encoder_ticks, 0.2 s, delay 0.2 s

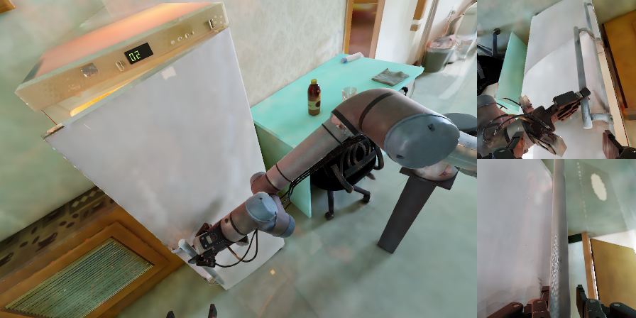R joints 146 -37 70 -182 -92 2, 423 407 170, 51 70 -50, -81 59 0, 33. L joints 113 -142 151 -135 -141 48, 243 472 303, 64 -57 -51, 67 75 0, 87. Camera 12 381 808, 62 -39 -68, -69 -67 -25
3711,1628,2844,-24,1003,2069,33,3334,434,3761,516,444,2595,87

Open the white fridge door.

3718,1591,2913,-60,1041,2048,33,3334,434,3761,516,444,2595,87
